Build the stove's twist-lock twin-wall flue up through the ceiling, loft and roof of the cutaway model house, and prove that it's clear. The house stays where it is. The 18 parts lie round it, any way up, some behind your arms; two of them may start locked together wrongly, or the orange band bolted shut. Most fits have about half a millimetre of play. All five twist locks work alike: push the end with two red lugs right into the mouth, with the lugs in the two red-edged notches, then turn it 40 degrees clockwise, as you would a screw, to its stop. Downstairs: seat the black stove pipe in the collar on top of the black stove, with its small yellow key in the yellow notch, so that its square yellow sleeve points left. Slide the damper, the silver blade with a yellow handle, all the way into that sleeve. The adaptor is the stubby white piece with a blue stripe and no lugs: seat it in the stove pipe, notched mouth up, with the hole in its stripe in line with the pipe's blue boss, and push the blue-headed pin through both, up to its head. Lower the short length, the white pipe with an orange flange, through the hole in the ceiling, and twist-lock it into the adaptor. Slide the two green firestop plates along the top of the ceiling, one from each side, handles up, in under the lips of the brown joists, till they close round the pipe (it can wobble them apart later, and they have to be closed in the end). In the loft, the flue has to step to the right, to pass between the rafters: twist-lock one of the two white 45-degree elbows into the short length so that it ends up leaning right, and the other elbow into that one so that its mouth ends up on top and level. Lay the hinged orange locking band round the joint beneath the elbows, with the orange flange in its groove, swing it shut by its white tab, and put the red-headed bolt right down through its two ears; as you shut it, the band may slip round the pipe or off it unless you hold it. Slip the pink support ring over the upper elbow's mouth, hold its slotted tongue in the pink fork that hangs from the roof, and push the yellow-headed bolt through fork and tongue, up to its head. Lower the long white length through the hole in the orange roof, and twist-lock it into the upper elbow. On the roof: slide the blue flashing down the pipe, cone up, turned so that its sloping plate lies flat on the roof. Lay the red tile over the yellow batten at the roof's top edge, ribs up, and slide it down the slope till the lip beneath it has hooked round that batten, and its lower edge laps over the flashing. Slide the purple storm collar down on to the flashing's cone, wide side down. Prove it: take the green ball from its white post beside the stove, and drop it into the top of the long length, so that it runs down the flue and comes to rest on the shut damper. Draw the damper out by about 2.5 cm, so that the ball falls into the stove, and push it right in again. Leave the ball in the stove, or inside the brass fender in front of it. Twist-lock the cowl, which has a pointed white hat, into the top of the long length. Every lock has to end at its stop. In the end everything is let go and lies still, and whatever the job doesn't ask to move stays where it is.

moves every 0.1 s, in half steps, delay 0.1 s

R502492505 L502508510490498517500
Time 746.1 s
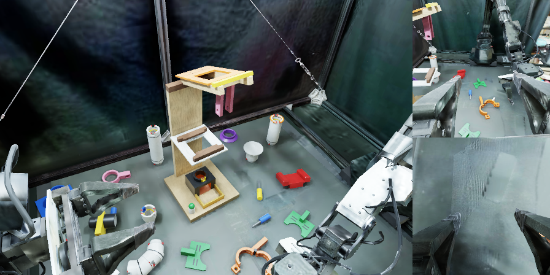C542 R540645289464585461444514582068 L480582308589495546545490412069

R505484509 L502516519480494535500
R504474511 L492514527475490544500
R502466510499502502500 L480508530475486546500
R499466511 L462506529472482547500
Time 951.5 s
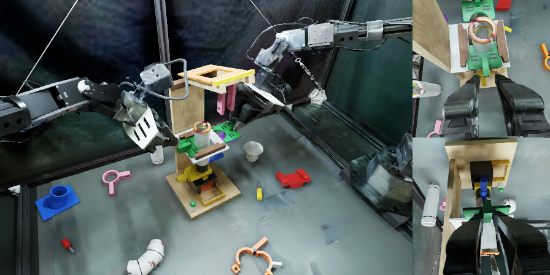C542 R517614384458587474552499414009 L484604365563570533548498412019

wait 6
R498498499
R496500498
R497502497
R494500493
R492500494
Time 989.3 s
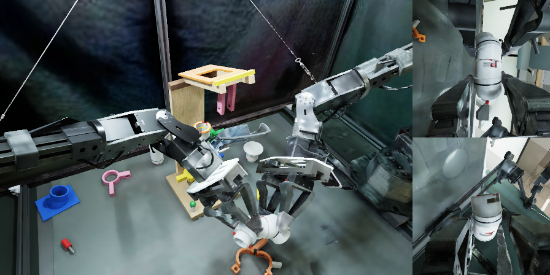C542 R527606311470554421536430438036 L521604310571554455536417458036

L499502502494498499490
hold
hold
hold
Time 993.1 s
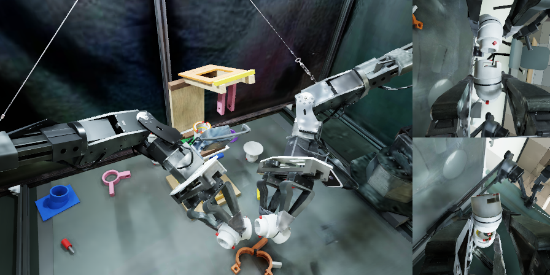C542 R527606315469552421526425440036 L514603309572552454537416461036

R489486592474544461490
R495484588472542461490
R498484585471540462490
R502486582469540462490
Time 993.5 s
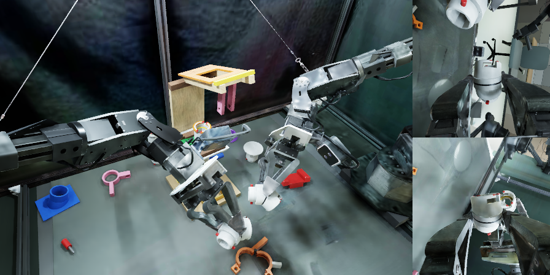C542 R526604330461548422492413451036 L514603309572552454537416461036

R504484581468540463490
R508484578466540464490 L504500526513488495490
R509484577466540464490 L508498550527476490490
R507486576463540465490 L504498568534466489490
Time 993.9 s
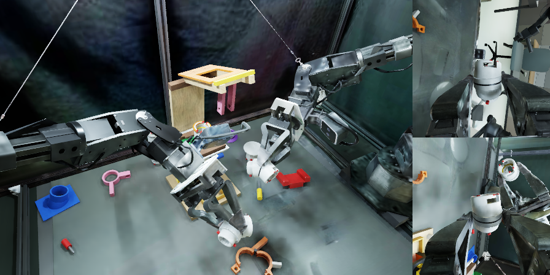C542 R528602344452543423463411474036 L515602312575553462536418457036

R507484571462540467490 L498498576535464490490
R507486571460538466490 L488494589539460492490
R506484569458538467490 L479492598541456492490
R504484568457538469490 L469488605545454494490
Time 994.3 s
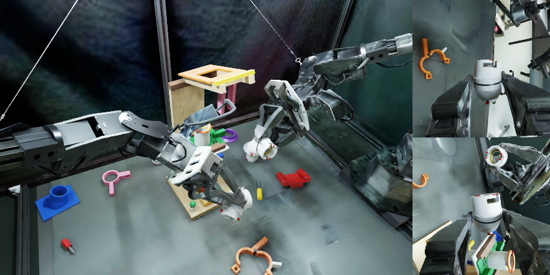C542 R529600356442536427443418505036 L514600326584554492542427446036

R502484567456538471490 L463486609544452496490
R502486567455536473490 L458486611545452499490
R501486569453536472490 L454484611547452499490
R504484568453536474490 L450486609547452504490
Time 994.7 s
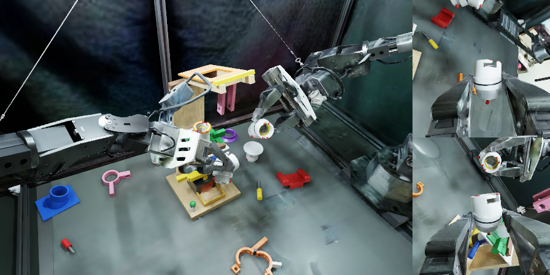C542 R529597367432528433435434538036 L509596343583548530555442440036

R506484569452536476490 L447488606546452506490
R507484567453534478490 L454492591541456508490
R508486563456530482490 L460494578535460510490
R508486554460524486490 L470498561528468511490
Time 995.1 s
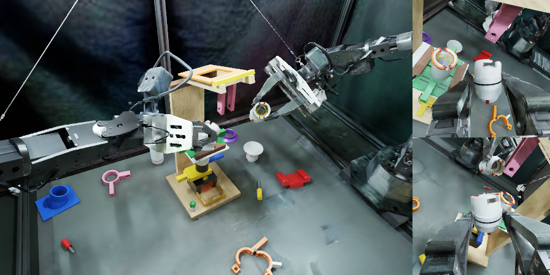C542 R530594378422521441438458566036 L501592360569537562572458445036

R508488545466522489490 L474506552525472512490
R507494536471518491490 L482512540521478512490
R505494531475514493490 L485514533517482512490
R503496521485508495490 L490516526513486510490
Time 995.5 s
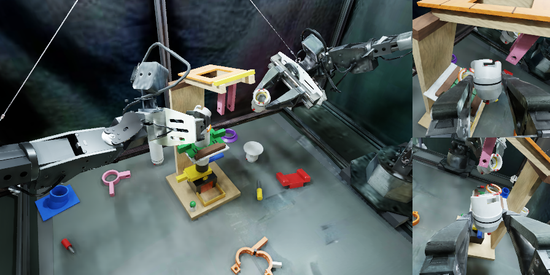C542 R531592384417516446444473578036 L497590367558530576581469451036

R503498512490504498490 L491516524511486509490
R501502507495502497490 L493514525513486510490
R500502504 L495512524513486510490
R499502506 L497508525516484509490
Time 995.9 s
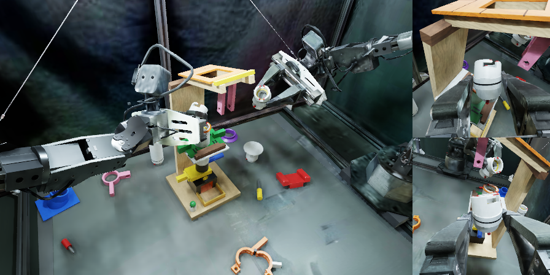C542 R532592385417515447445475580036 L496591370550527582586476456036

R499502506 L499506526517484510490
R500502504 L502506525518484513490
L504508524520484514490
L508506521522482514490
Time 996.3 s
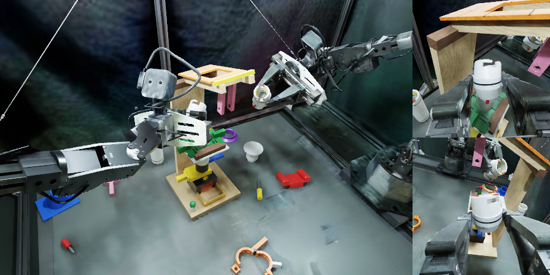C542 R532592386416515447445477580036 L495591374540521589592485463036

L508506521524480515490
L510506516524480515490
L510508511524480515490
L508504506524480515490
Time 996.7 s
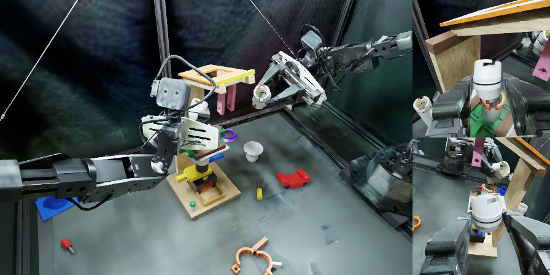C542 R532592386416515447445477580036 L497592376527512595596497473036

L510504502524482515490
L509502500524482515490
L511500496525484514490
L506500496516488508490
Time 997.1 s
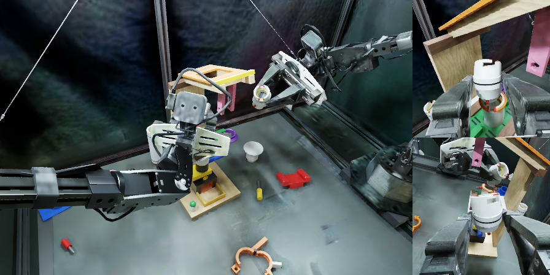C542 R532592386416515447445477580036 L498592375516502599598507484036

L505502498508496506490
L504500502505500504490
L503500503
L503500503
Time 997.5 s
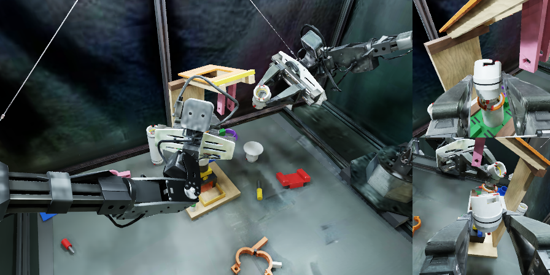C542 R532592386416515447445477580036 L498592375514499599599509486036

L503500503
hold
hold
L498500504
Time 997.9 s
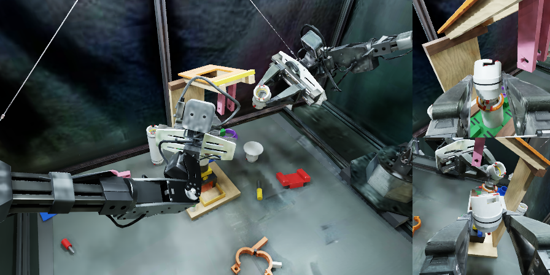C542 R532592386416515447445477580036 L499592375515498599598511486036

hold
hold
L497502503
L497508503498498499490
L497508503
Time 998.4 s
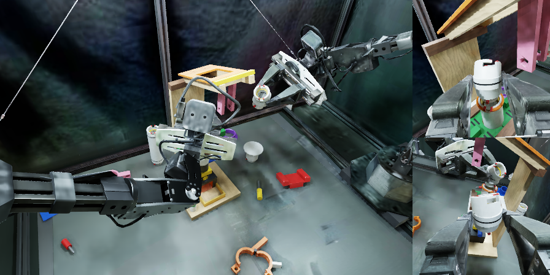C542 R532592386416515447445477580036 L499592375514498599598511486036

L497510501
L497506503
L497504501
hold
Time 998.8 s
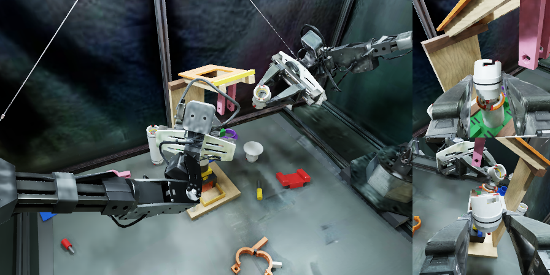C542 R532592386416515447445477580036 L499593375514498599598511486036

hold
hold
L498502499500498500490
L497504501
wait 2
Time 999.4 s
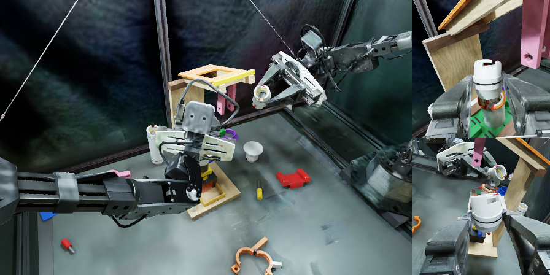C542 R532592386416515447445477580036 L498594375513498599599511487036

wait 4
L501498498
hold
hold
L503500497
L503502499
L503500497
hold
hold
L503496499498500499490
L500490500
L502492501
L500494500
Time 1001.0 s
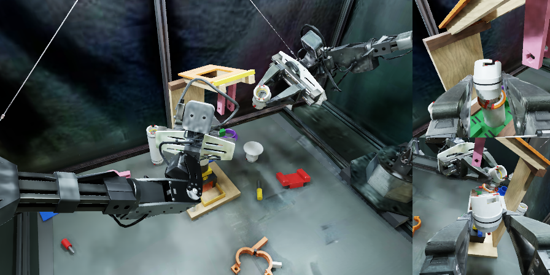C542 R532592386416515447445477580036 L498594376512499599599510488036

L501494498
L501496498
hold
L502498496
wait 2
L501500498
L503500497500502500490
L503502497
L502502496500504500490
L503506497
L502510496
L500516496
